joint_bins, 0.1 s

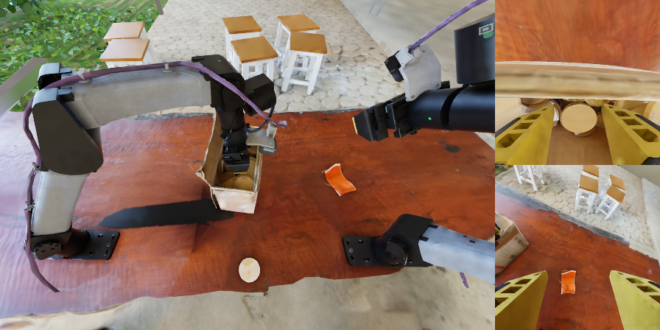R joints 37 48 64 -59 21 0, 219 -309 276, 76 12 -64, 36 -90 26, 80. L joints -61 133 127 -76 6 29, 219 -25 98, -3 -15 -99, -100 0 3, 60. Camera -84 -42 515, 56 0 -83, 2 -100 1

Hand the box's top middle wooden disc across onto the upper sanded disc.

128 128 128 128 128 128 219 128 128 128 126 126 132 182
